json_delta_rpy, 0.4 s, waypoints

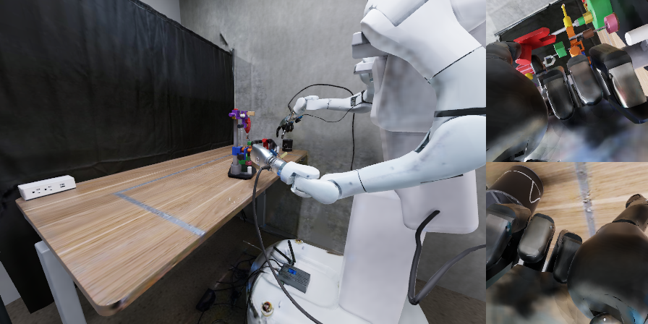R 493 -512 134, 10 14 -99, -64 77 4, 92, tips -36 -110 245, -35 -221 244, -5 -143 145, 21 -137 143, 37 -147 131. L 351 81 186, 26 -93 26, 95 19 -26, 12, tips -39 156 227, -40 181 227, -20 155 132, 0 156 130, 15 166 116. Camera 20 779 294, 52 -82 -26, -84 -54 0

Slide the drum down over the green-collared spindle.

{"right": {"position": {"x": -14.2, "y": -144.8, "z": -7.4}, "rotation": {"roll": -5.7, "pitch": 3.6, "yaw": -17.3}, "grip": 1.00, "thumb": {"thumb_x": 0.1, "thumb_y": -0.3, "thumb_z": 0.1}, "index": {"index_x": 0.1, "index_y": 0.4, "index_z": 0.1}, "middle": {"middle_x": 0.1, "middle_y": 0.2, "middle_z": 0.2}, "ring": {"ring_x": -0.1, "ring_y": -0.1, "ring_z": -0.2}, "little": {"little_x": 0.0, "little_y": -0.1, "little_z": -0.1}}, "left": {"position": {"x": 0.1, "y": 0.1, "z": -0.3}, "grip": 0.00, "thumb": {"thumb_x": 0.0, "thumb_y": -0.1, "thumb_z": 0.1}, "ring": {"ring_x": 0.0, "ring_y": 0.0, "ring_z": 0.1}}}
